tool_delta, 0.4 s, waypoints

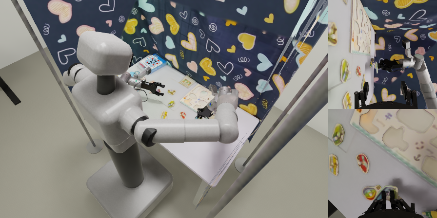R 220 1045 736, -34 93 18, 93 36 -10, 9. L -9 999 905, 95 8 -30, 9 -100 -1, 69. Camera 1118, 0 80 60, 100 0 0

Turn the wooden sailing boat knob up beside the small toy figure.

R483522510469487485491 L500500500500500500501
